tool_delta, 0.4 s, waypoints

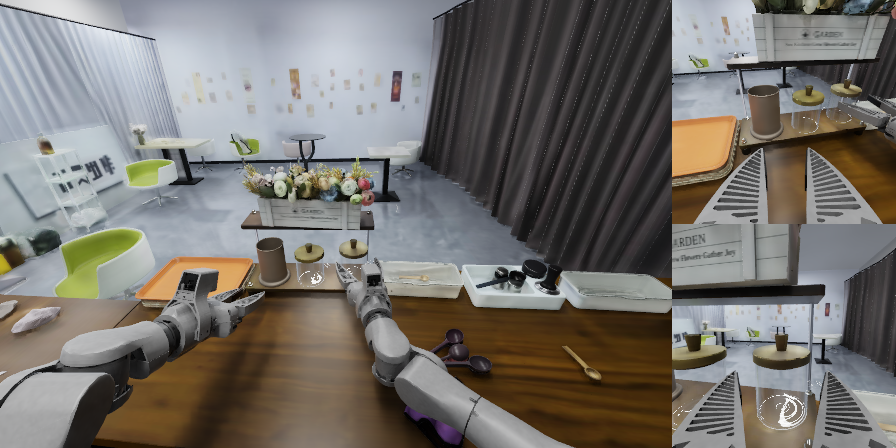R 52 487 678, -13 6 99, 99 0 13, 110. L -219 449 503, 23 44 87, 97 0 -25, 52. Base. Camera 609, -1 46 89, 100 2 0

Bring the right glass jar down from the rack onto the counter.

R499500551500501499501 L500500500500500500501 B500500500
